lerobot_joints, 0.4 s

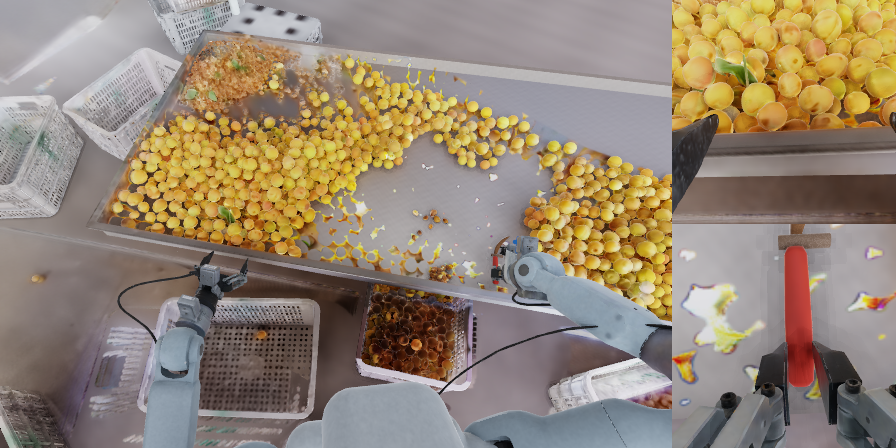R joints -79 -35 22 113 148 -25 29, 438 -444 435, 34 -12 -93, -26 -97 3, 17. L joints 77 -46 -51 -121 -45 37 11, 539 323 522, 92 -27 -29, -29 -96 -2, 101. Camera 54 55 1492, 50 -3 -87, -9 -100 -1
{"right_j1.pos": -78.9, "right_j2.pos": -34.9, "right_j3.pos": 21.6, "right_j4.pos": 113.1, "right_j5.pos": 147.8, "right_j6.pos": -25.1, "right_j7.pos": 29.0, "right_grip.pos": 17, "left_j1.pos": 77.0, "left_j2.pos": -45.8, "left_j3.pos": -51.2, "left_j4.pos": -120.6, "left_j5.pos": -45.0, "left_j6.pos": 37.3, "left_j7.pos": 11.3, "left_grip.pos": 100}

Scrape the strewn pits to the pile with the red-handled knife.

{"right_j1.pos": -76.7, "right_j2.pos": -38.7, "right_j3.pos": 20.4, "right_j4.pos": 113.6, "right_j5.pos": 146.6, "right_j6.pos": -26.2, "right_j7.pos": 26.0, "right_grip.pos": 0, "left_j1.pos": 77.0, "left_j2.pos": -45.8, "left_j3.pos": -51.2, "left_j4.pos": -120.6, "left_j5.pos": -45.0, "left_j6.pos": 37.3, "left_j7.pos": 11.3, "left_grip.pos": 100}
